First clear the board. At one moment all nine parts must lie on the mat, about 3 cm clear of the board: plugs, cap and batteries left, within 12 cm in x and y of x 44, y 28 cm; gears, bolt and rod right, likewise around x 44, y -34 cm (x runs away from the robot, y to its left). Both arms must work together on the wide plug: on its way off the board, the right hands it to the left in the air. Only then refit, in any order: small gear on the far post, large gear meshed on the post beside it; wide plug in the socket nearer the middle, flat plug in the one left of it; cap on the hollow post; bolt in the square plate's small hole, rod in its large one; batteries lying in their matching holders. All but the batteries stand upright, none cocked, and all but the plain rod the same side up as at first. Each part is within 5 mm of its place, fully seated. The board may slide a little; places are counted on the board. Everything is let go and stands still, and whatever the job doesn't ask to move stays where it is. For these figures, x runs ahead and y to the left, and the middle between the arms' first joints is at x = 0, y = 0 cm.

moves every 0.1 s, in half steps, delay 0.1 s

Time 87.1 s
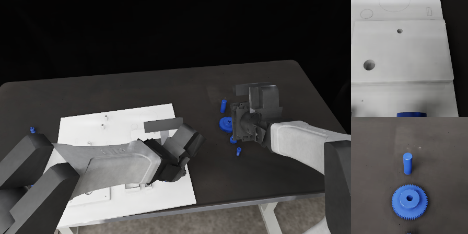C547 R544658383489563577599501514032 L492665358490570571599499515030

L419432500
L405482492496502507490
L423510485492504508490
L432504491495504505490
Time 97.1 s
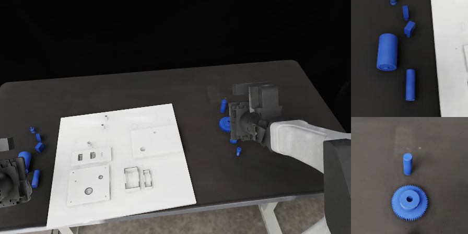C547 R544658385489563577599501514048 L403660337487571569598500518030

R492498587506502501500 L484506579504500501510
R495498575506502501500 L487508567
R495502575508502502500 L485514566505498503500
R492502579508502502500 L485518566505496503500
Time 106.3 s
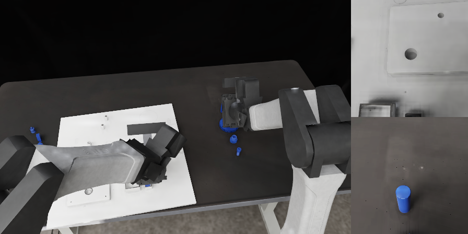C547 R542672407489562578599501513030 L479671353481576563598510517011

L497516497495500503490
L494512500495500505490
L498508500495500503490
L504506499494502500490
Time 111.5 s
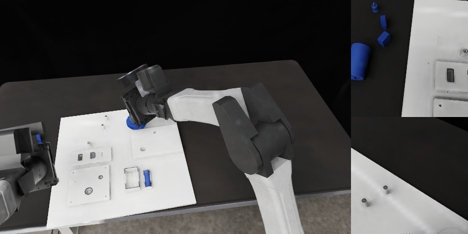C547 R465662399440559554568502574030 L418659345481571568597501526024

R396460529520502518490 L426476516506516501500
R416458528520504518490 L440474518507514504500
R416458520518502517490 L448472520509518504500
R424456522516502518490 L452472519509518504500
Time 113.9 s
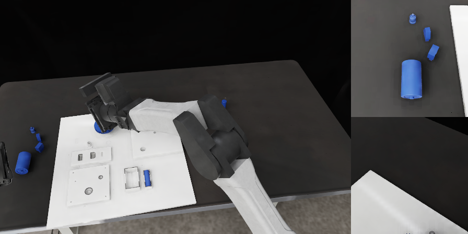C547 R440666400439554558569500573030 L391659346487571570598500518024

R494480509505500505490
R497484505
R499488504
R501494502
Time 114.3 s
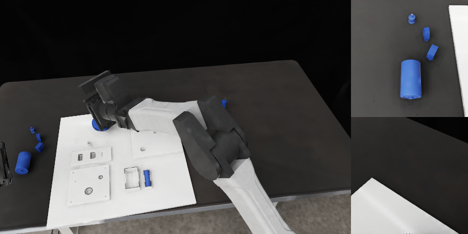C547 R438664401437551559569500573030 L391659346487571570598500518024

R502496500
R502496500
R502496500
R502496500
R502496500
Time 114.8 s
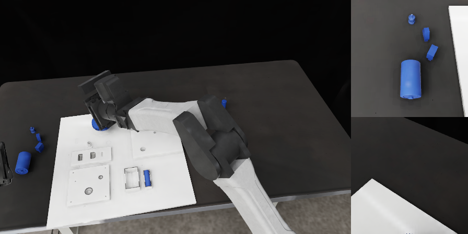C547 R438664401437551559569500573030 L391658346487570570598500518024

R502496500
R502496500
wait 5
R503506495 L495498521500500502527
R504514491500498502490 L489494545501500502527
R512522493500502500490 L482500572503500503515
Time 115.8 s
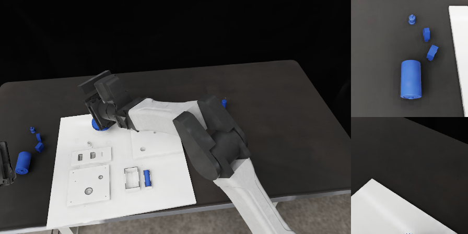C547 R438664401437550559569500573030 L391658346487571570598500518045

R520528495500506498490 L481506592
R519522497502506499490 L482508586
R511516490500500500490 L480514586505498503500
R502518482496494501490 L477520589505496503500
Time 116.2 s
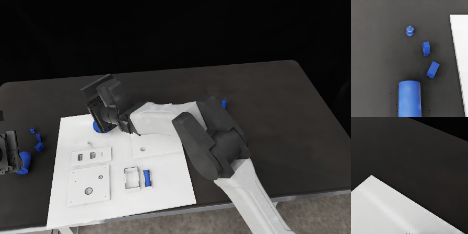C547 R439667400437549560569500573030 L390661356489572569599500516051

R501518482494494499490 L480518578505496503500
R510518492497500497490 L487534552506496501500
R516520500500508494490 L493548527504496501500
R510520494497502495490 L496550517
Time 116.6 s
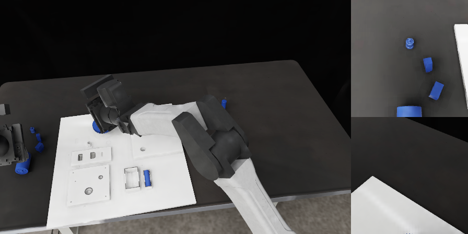C547 R439667400436549560568501573030 L388665365488571569599500517051

R500522485494494499490 L499554510
R507522496497500497490 L502546507
R514524503500506494490 L499532510
R505524497497502495490 L499522512
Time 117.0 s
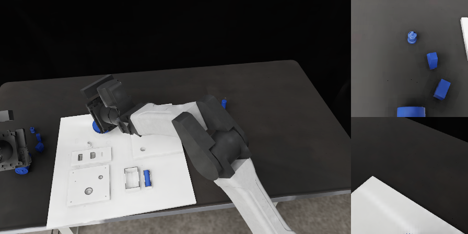C547 R439667400436549560568501573030 L387671365488572569598500518051

R497524489494494499490 L501518511
R503526497497500497490 L502518509
R510526509500508494490 L503520505
R502526500497502495490 L505520505
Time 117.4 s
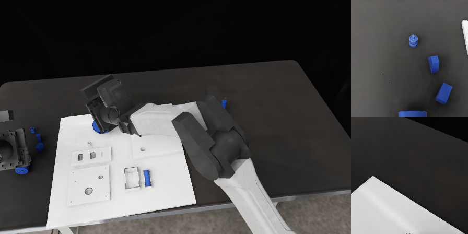C547 R439667400436549560568501573030 L387670366487570570598500518051

R493528494494496499490 L505520503
R500530500495500497490 L506518501
R510536509498506493490 L504510501
R506542501494502492490
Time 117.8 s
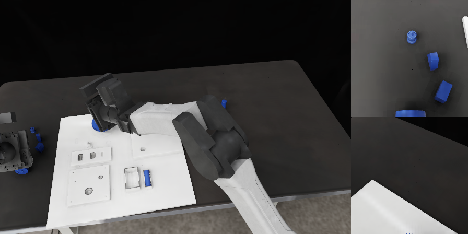C547 R438665401436547560569501573030 L388673366488571569598500518051

R500546494488498491490 L497498503
R497548489486494490490 L499498504
R504552491485498486490
R512558493484502482490
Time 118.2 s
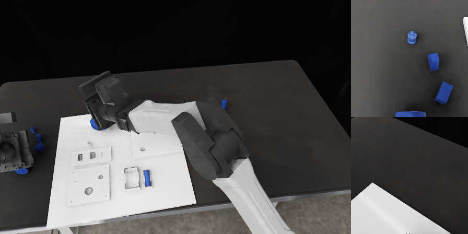C547 R437664402436548560568501573030 L387673367487571570598500518051

R516562496485504480490
R514566493481504477490
R513568489477502476490
R516566487481502479490
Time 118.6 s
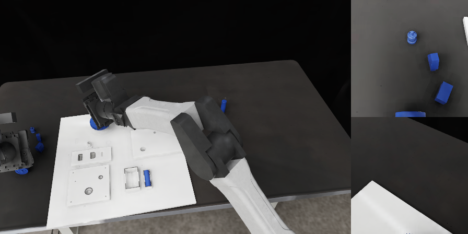C547 R436665402438553558568501573030 L388673367487571570598500518051

R520564485484502482490
R521562483487502484490
R518556488489502487490
R517554490490502489490
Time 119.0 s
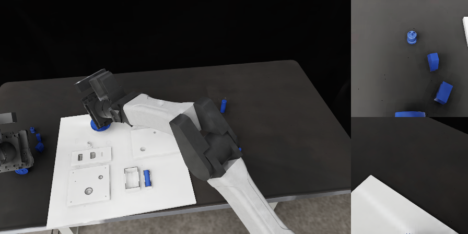C547 R437666402439557556568501573030 L388673367487571570598500518051

R517554490490502489490
R515554489490502489490
R515552489490502489490
R515552489490502489490
R515550489490502489490 L498498500500500500460
R515550489490500489490 L498500500500500500460
R515550489490502489490 L498500500500500500463
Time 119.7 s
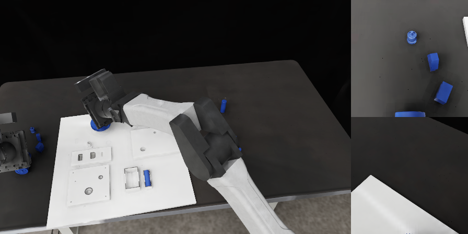C547 R437666402440557556568501573030 L387673367487571570598500518034

R515550489490500489490 L498500500500500500471
R513550489490500489490 L498500500500500500471
R515550489490500489490 L500500500500500500471
R513550489490500489490
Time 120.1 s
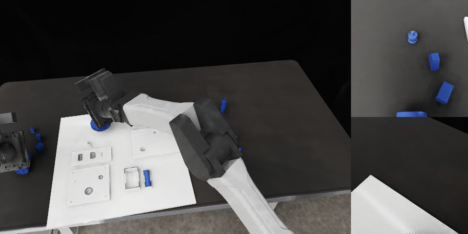C547 R437666402440557556568501573030 L387673366487571569598500518030

R514550487492500490490
R514550487492500490490
R513550489492500490490
R515550489492502490490
R510530494495500495490
R504512499499500498490
R500464502503500503490
R493416504506500508490
R500410502508500508490
R504404499510500511490
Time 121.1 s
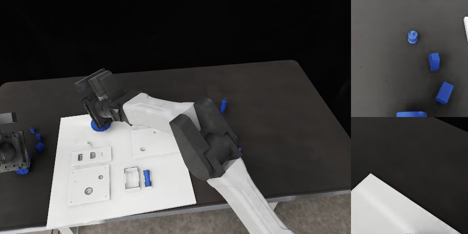C547 R437666402440559555568501573030 L387673366487571569598500518030

R503410503513500514490
R503410503516500517490
R501416502516500517490
R499420506518500519490
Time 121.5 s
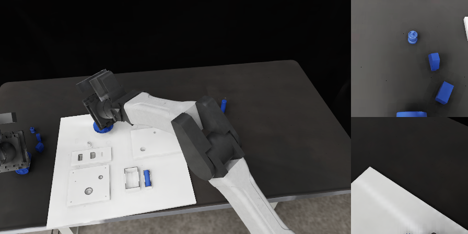C547 R439666400442560555569501573030 L387673366487571569598500518030

R493422511518500519490
R491422510516500518490
R491422512514500516490
R491422512514500516490
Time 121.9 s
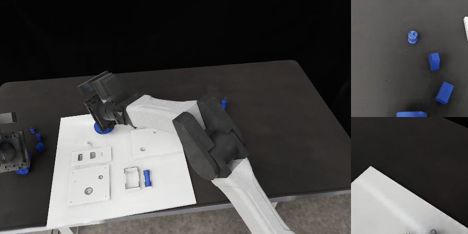C547 R440667399441558556569501573030 L387673366487571569598500518030

R491422512514500516490
R491422512514500516490
R491422512513500516490
R488424514513500514490
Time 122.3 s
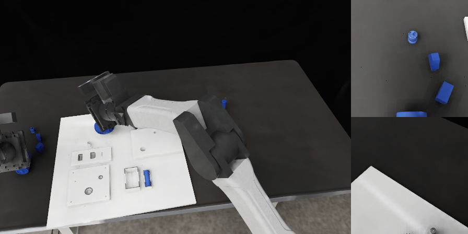C547 R440666399440557556569501573030 L387673366487571569598500518030

R488438514511500513490
R492462508508500508490
R495490505
R500510500
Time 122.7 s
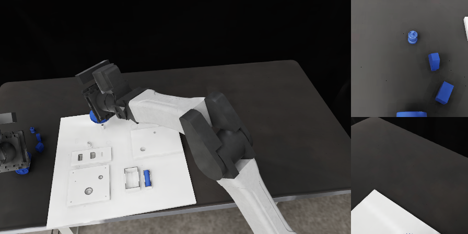C547 R439655401437549560569501573030 L387673366487571569598500518030

R501518496
R503518497
R502516499
R503516497
R502516499
R502516499
R502516499
R502516499
R502514499
R500514498
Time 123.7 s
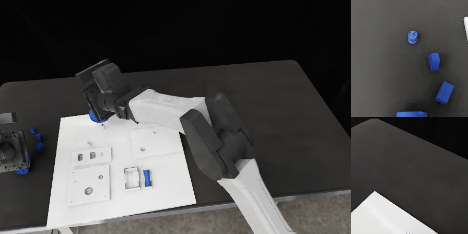C547 R439655401437549560569501573030 L387673366487571569598500518030

R500512498
R500510500
R498506500
hold
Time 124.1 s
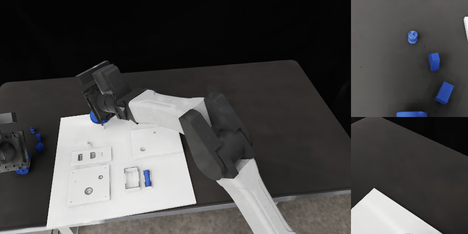C547 R439657401437550559569501572030 L387673366487571569598500518030

hold
R498494501
R498492501
R498492501
R498504501
R498514501
R498520501
R498522501
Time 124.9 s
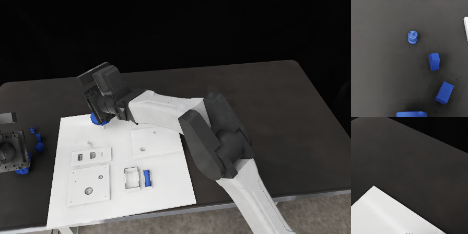C547 R439658401437551559569501572030 L387673366487571569598500518030

R498526500
R500528500
R500532498
R502538499
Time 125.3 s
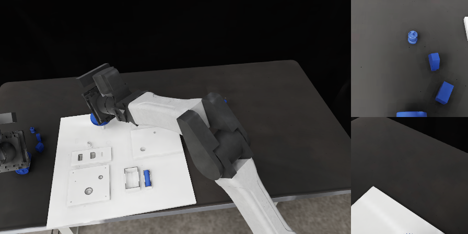C547 R438659401437550559569501572030 L387673366487571569598500518030

R503536497
R503530497
R503522497
R500516498
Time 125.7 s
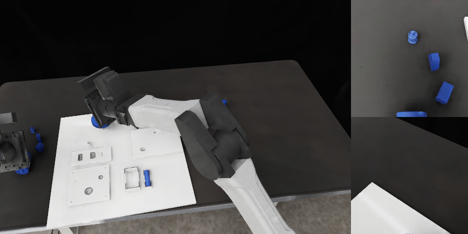C547 R439662401437551559569501572030 L387673366487571569598500518030

R500514498
R503514497
R502510499
R500506498
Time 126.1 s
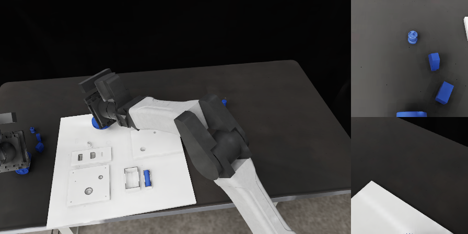C547 R439663401437550559569501572030 L387673366487571569598500518030

hold
hold
R501508494498498500490
R503518488498496501490
